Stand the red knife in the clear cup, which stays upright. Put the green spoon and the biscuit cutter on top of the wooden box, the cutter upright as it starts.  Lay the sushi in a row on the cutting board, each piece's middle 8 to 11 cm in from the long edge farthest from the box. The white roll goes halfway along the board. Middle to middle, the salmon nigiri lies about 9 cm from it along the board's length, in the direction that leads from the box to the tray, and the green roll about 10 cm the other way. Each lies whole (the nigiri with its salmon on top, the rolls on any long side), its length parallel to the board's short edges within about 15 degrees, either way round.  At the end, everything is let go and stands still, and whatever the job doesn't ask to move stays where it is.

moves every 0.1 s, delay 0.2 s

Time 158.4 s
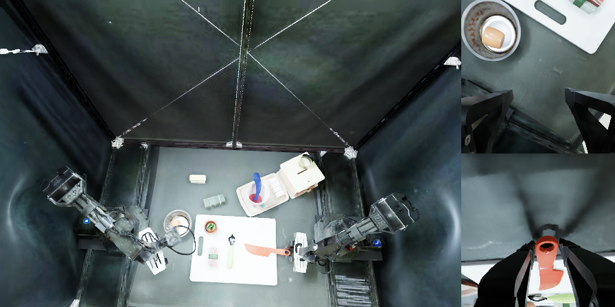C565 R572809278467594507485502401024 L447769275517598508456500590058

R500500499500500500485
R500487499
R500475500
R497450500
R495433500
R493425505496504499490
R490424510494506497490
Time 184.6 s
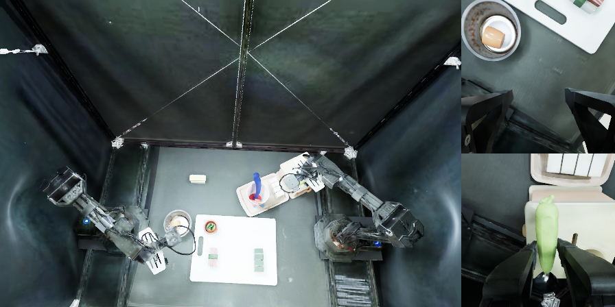C565 R592772347501600499452501588019 L447769275517598508456500590059

R504519505
R502515503
R502510502
R502506502
R502505501
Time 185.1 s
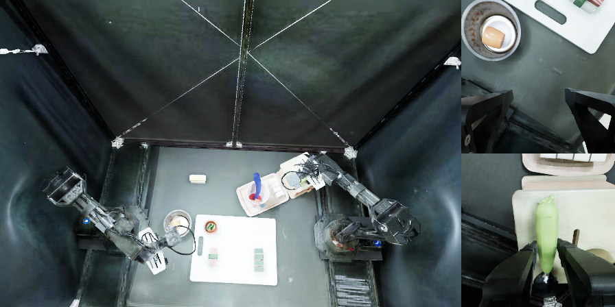C565 R595779351500600499454501589019 L447769275517598508456500590059

R502504501
R501503501
R501502501
hold
hold
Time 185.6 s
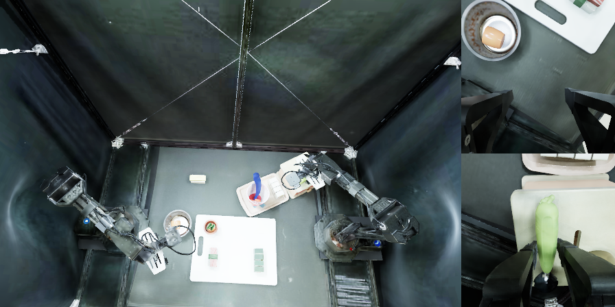C565 R596780351501600498454502589019 L447769275517598508456500590059

hold
hold
R500500500500500500520
R500500500500500500520
R500500500500500500515
hold
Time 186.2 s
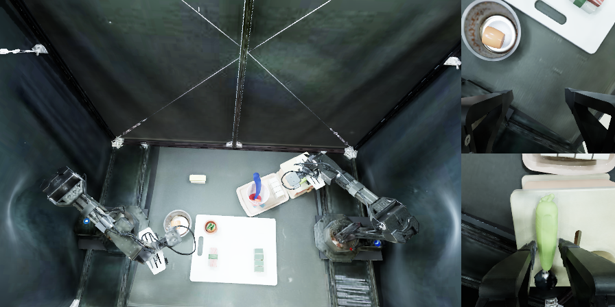C565 R596780351501600498454502589029 L447769275517598508456500590059

hold
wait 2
R500487500
R500475500
R493471490509512497524
R486473481519523495524
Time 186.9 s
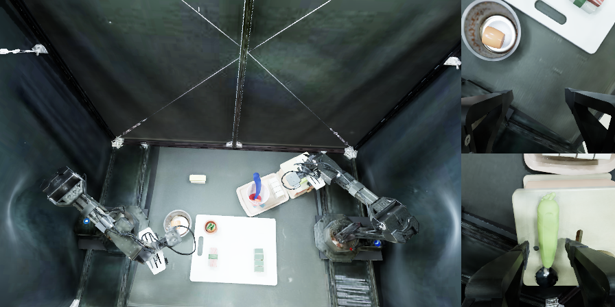C565 R596779351502600497454504589038 L447769275517598508456500590059

R479482475526528496514
R480493473528529498500
R482500476530528504500
R481503478531526509500
R481505479531523516500
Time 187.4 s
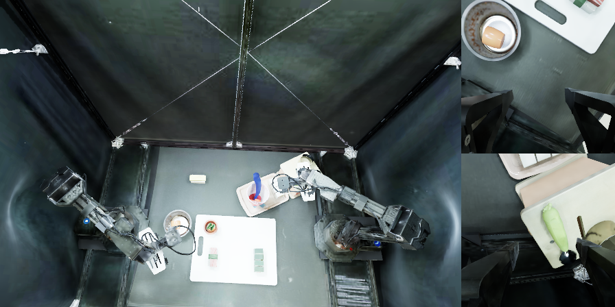C565 R590772342511596524496476597061 L447769275517598508456500590059

R480507480531520521500
R479509482528517527500
R478511484526514530500
R479517489523514533500
R479522493522514535500
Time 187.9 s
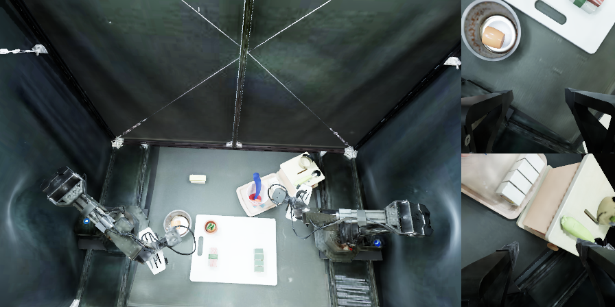C565 R581776332502579561544445571061 L447769275517598508456500590059

R483525502518515537500
R486526508515514538500
R491525515510514538500
R493525517507513538500
R496520511504507523500
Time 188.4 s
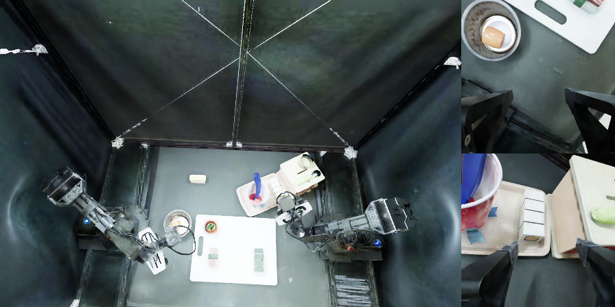C565 R573787332484554582589471536061 L447769275517598508456500590059

R498516505502501508500
R499509501
R500503501
hold
hold
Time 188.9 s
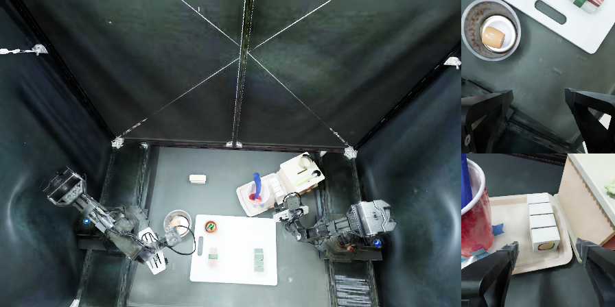C565 R571795335479547586596495527061 L447769275517598508456500590059

hold
R499506507
R498513512
R498518516
R497519516
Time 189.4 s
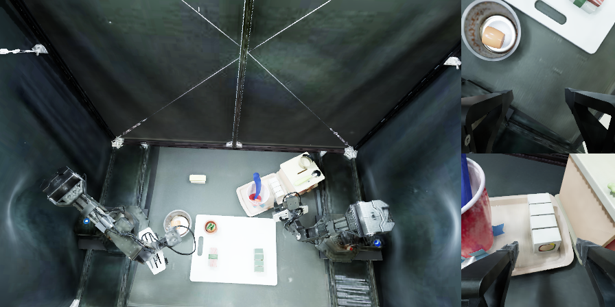C565 R570796336478546586596495527061 L447769275517598508456500590059

R497517514
R497514512
R495509508
R495506505
R495502502
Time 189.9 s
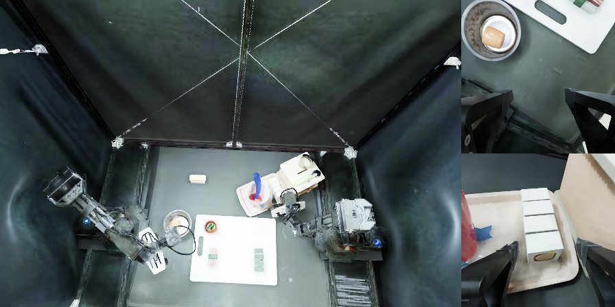C565 R571804343479546586596493527061 L447769275517598508456500590059

R496500501
R496498501
R496498500
R496498500
R497498500
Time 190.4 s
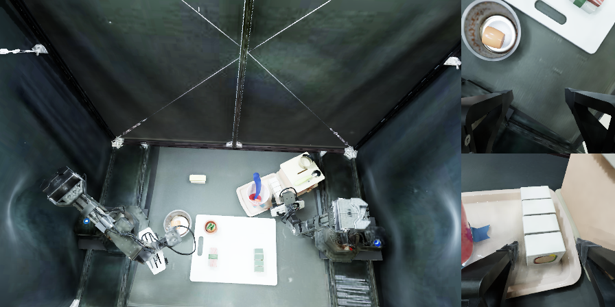C565 R570805344479546586596493527061 L447769275517598508456500590059

R497499500
R498499500
hold
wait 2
R500499500501499500461
R500499500501499500461
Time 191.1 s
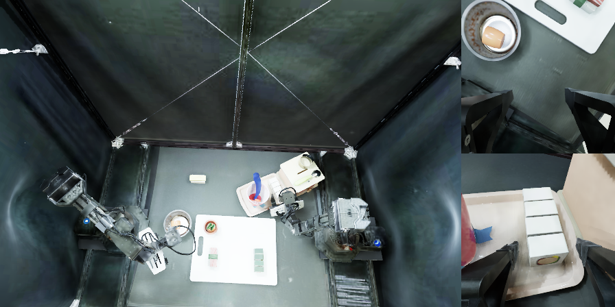C565 R569805344478546586596494527061 L447769275517598508456500590059

R500500500500500500474
R501501499500500499484
R501501499500500499484
R501501500500500500484
R502490492
R505480485
R503475459500503500490
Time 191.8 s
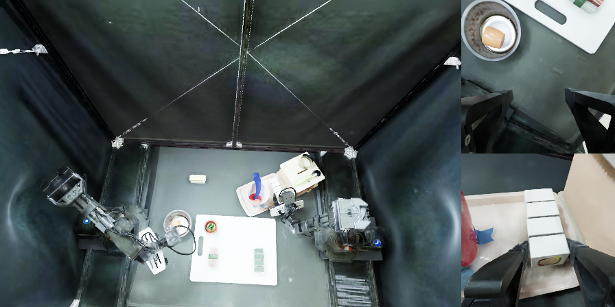C565 R569805344478546586596494527039 L447769275517598508456500590059

R503477439500507501490
R493479427500509501490
R484480425499511501490
R472482431499512501490
R463485435499512500490
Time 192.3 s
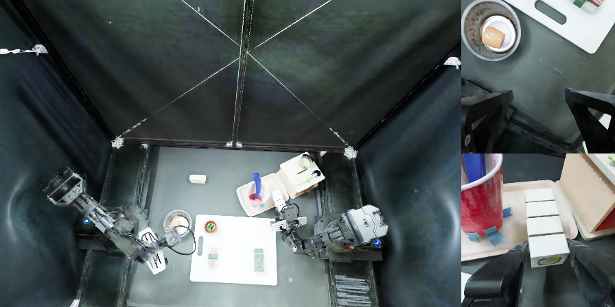C565 R568796322485545588598494520039 L447769275517598508456500590059

R451487442500511500490
R444488447500511500490
R439490451499511501490
R437490452499510502490
R441496452500509502490
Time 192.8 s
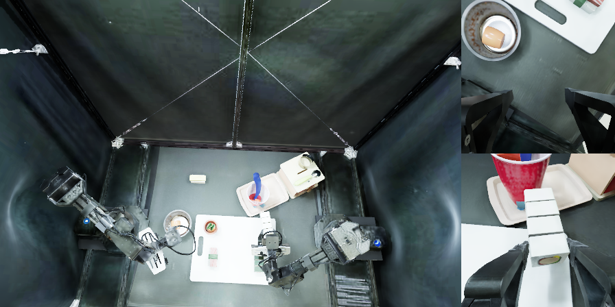C565 R549790297502545589600493502039 L447769275517598508456500590059

R445502452500508502490
R454509454499504502490
R462513457
R471514462
R477514466
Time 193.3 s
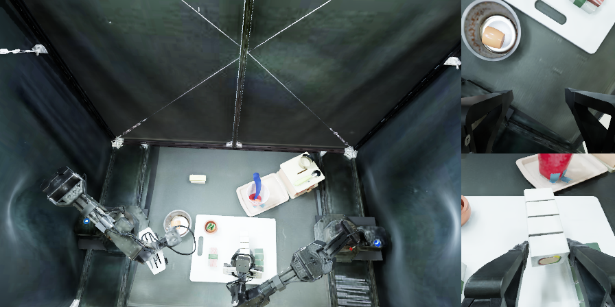C565 R525794278513545589599492490039 L447769275517598508456500590059

R483512475
R488510482
R491505489500499503490
R494501494
R495497496
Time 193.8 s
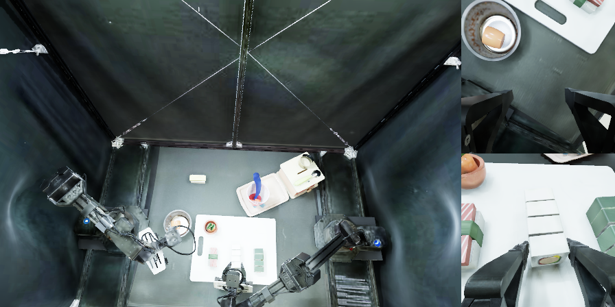C565 R518803267513545589599492489039 L447769275517598508456500590059

R495497496498499502490
R496497496498499502490
R496497497498498502490
R496497497498498502490
R496497497498498502490
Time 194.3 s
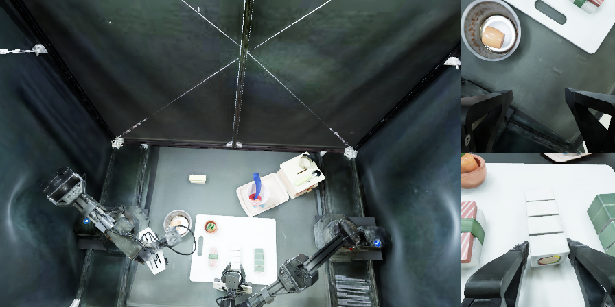C565 R518804266513543589599493489039 L447769275517598508456500590059

R496497497498498502490
R496497497498498502490
R496497497498498502522
R496497497498498502522
R497496497499499502516
R499495498
R499494498
R499495499
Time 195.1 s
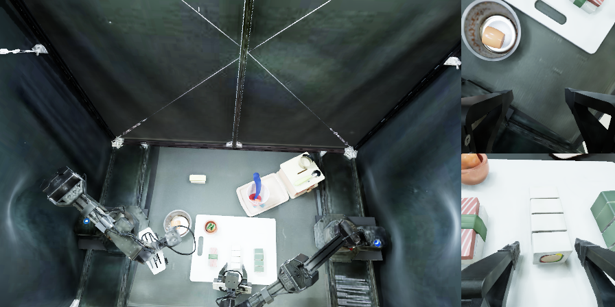C565 R517805266512545589599493490059 L447769275517598508456500590059

R499495499
R498485499
R498476499
R506457502497497501500
R513442504494494502500
R527440507491491503500
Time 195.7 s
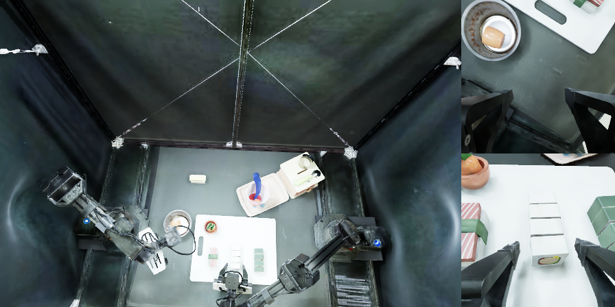C565 R518801266512544589599493490059 L447769275517598508456500590059

R537446510490489502500
R548458513490487502500
R554467515490487502500
R560482518490488502500
R563492518491489501500
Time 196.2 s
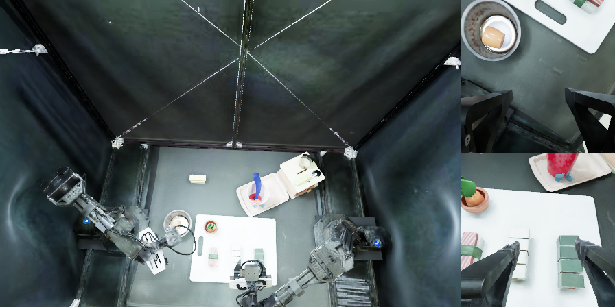C565 R532777269496555583600497507059 L447769275517598508456500590059

R559501518492490500500
R554506516494492500500
R539508513496494500500
R528507509497496499500
R515507506
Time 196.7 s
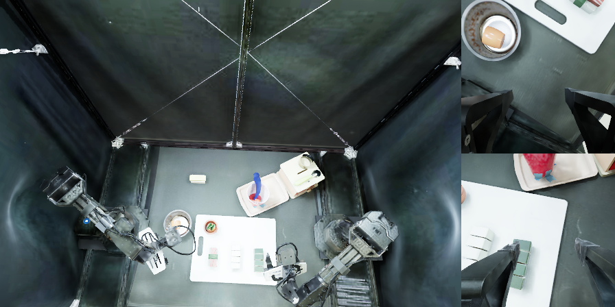C565 R556772275481565573597503522059 L447769275517598508456500590059

R506506503
R502507502
R502506501
R502506501
R502506501
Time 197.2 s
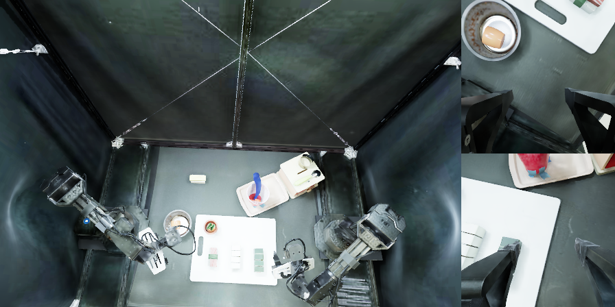C565 R561772277479567571597505525059 L447769275517598508456500590059

R501506501
R500505501
R500504500
hold
hold
hold
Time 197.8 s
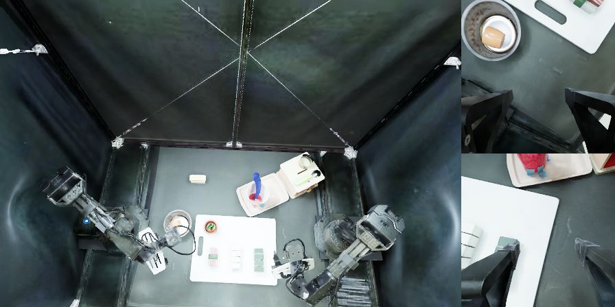C565 R562773277480567571597503525059 L447769275517598508456500590059

hold
hold
hold
hold
hold
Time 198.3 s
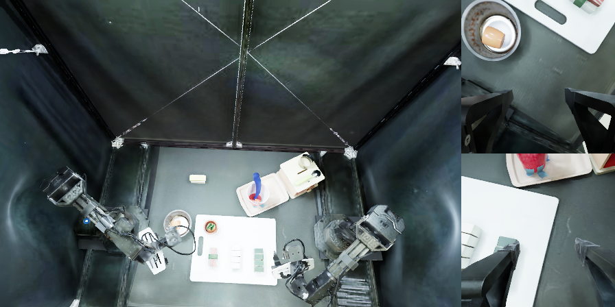C565 R562774277480567571597503525059 L447769275517598508456500590059

hold
hold
hold
hold
hold
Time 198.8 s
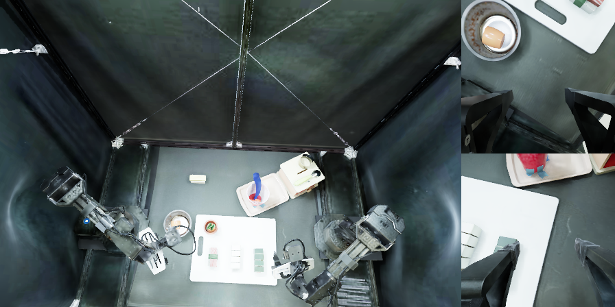C565 R562774277480567571597503525059 L447769275517598508456500590059

hold
hold
hold
hold
hold
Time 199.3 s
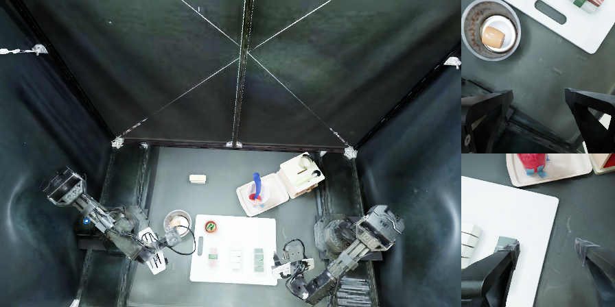C565 R562774277480567571597503525059 L447769275517598508456500590059

done
